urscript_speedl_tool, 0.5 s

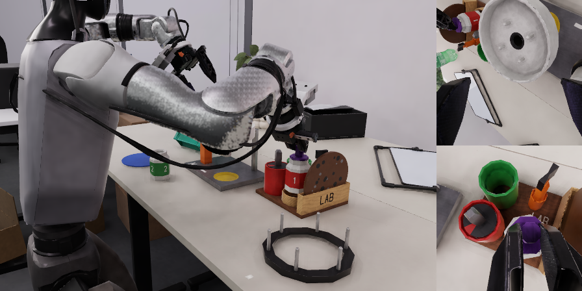R 155 208 678, 41 74 54, 79 0 -61, 15. L -34 118 843, 55 77 -33, -56 63 53, 75. Camera 327, 0 29 96, 100 0 0

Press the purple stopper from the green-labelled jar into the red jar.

speedl(in_tool([-0.012, 0.001, 0.012, 0.00, 0.00, 0.00]), a=5) # right
rq_move(255) # right
speedl(in_tool([0.000, 0.000, 0.000, 0.00, 0.00, 0.00]), a=5) # left
rq_move(25) # left
